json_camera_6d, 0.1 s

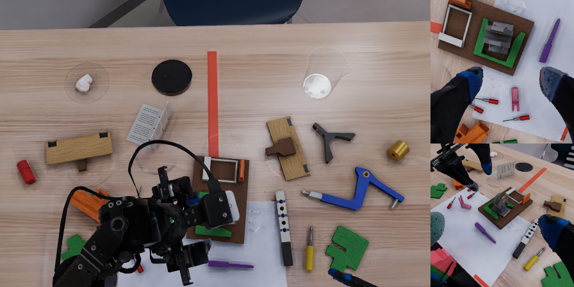R 118 202 576, -62 -62 49, 77 -60 21, 94. L -23 122 688, 40 13 91, 24 94 -24, 56. Camera 814, 0 -33 -94
{"right": {"position": [0.118, 0.202, 0.576], "rotation": [-0.167, -0.507, -0.845, 0.769, -0.603, 0.210], "gripper": 0.094}, "left": {"position": [-0.023, 0.122, 0.688], "rotation": [0.882, -0.320, -0.348, 0.245, 0.939, -0.243], "gripper": 0.056}}

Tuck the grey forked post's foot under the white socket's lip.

{"right": {"position": [0.118, 0.202, 0.576], "rotation": [-0.167, -0.507, -0.845, 0.769, -0.603, 0.210], "gripper": 0.094}, "left": {"position": [-0.012, 0.105, 0.701], "rotation": [0.931, -0.227, -0.287, 0.145, 0.949, -0.280], "gripper": 0.056}}
